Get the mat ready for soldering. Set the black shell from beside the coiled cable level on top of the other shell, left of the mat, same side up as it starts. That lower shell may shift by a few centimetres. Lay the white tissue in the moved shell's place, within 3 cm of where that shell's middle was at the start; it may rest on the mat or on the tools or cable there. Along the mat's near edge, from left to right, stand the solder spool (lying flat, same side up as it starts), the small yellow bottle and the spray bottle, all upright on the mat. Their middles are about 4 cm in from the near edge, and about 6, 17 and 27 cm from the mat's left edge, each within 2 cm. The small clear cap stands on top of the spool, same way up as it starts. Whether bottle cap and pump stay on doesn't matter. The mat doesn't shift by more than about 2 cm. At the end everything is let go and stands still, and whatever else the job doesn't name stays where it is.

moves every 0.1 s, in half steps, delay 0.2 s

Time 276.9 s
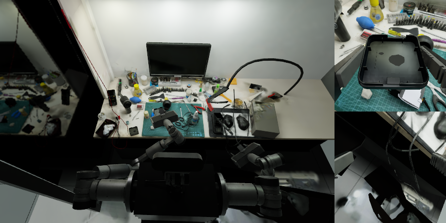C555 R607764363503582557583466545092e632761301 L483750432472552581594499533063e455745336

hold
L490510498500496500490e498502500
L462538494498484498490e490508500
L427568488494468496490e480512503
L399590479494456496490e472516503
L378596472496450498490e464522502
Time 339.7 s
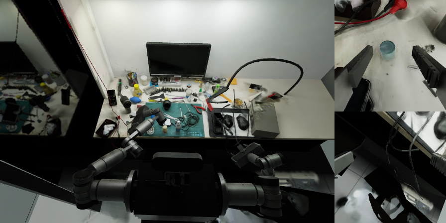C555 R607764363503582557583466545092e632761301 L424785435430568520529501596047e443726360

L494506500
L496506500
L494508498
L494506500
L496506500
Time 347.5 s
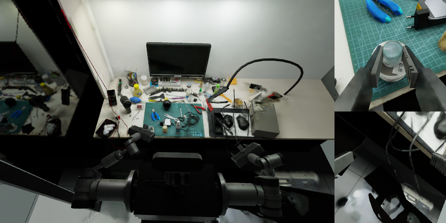C555 R607764363503582557583466545092e632761301 L466783417530568567591500459022e389760330

L500504500e513510487
L500504500e515512487
hold
hold
hold
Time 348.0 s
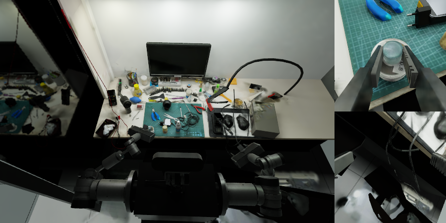C555 R607764363503582557583466545092e632761301 L466784417530568567591500459022e390761328

hold
L500500500498500500540
L500500500498500500540
L500500500500500500536
L500500500500500500523
L500500500498500500510
hold
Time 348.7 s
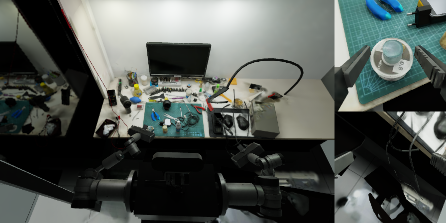C555 R607764363503582557583466545092e632761301 L466784417530568566591500459059e391761328

hold
hold
L497486488
L497470476
L492444462
L486424451e516504501
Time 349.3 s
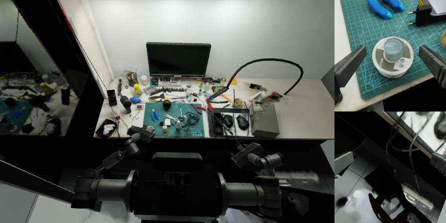C555 R607764363503582557583466545092e632761301 L465782415530569566591500459064e391761329

L482416451e526502509
L480414451
L484434465
L491454476
L495478488e522504501
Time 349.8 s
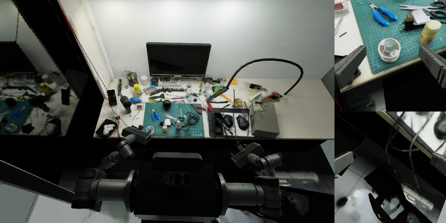C555 R607764363503582557583466545092e632761301 L461762403530569566591500459064e395761332

L500494498e516508491
hold
hold
hold
hold
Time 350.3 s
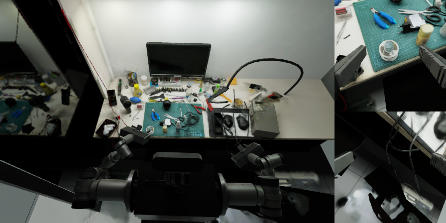C555 R607764363503582557583466545092e632761301 L460758401530569566591500458064e399760334

hold
hold
hold
hold
hold
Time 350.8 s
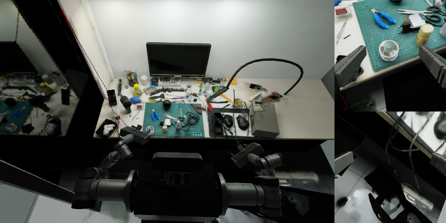C555 R607764363503582557583466545092e632761301 L460758401530569566591500459064e399760334

hold
hold
hold
hold
hold
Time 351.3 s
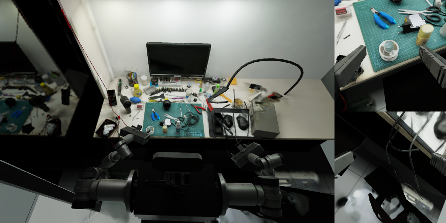C555 R607764363503582557583466545092e632761301 L460758401530569566591500459064e399760334

done
